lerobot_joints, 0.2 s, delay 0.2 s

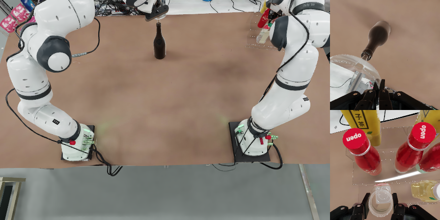R joints 15 24 -36 -109 29 147 -23, 676 -736 217, 33 -8 -94, -23 -97 0, 42. L joints -31 23 -20 -79 29 111 97, 574 63 388, 37 8 -92, -46 88 -11, 5. Camera -304 -4 1158, 37 -1 -93, -3 -100 -1
{"right_j1.pos": 15.4, "right_j2.pos": 24.0, "right_j3.pos": -35.5, "right_j4.pos": -109.0, "right_j5.pos": 29.0, "right_j6.pos": 147.2, "right_j7.pos": -23.4, "right_grip.pos": 46, "left_j1.pos": -30.8, "left_j2.pos": 23.2, "left_j3.pos": -19.6, "left_j4.pos": -79.0, "left_j5.pos": 29.1, "left_j6.pos": 111.0, "left_j7.pos": 96.5, "left_grip.pos": 5}

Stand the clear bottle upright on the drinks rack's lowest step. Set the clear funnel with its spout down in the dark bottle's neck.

{"right_j1.pos": 15.4, "right_j2.pos": 24.0, "right_j3.pos": -35.5, "right_j4.pos": -109.0, "right_j5.pos": 29.0, "right_j6.pos": 147.2, "right_j7.pos": -23.4, "right_grip.pos": 2, "left_j1.pos": -30.5, "left_j2.pos": 23.3, "left_j3.pos": -19.4, "left_j4.pos": -81.5, "left_j5.pos": 29.7, "left_j6.pos": 113.3, "left_j7.pos": 95.4, "left_grip.pos": 0}
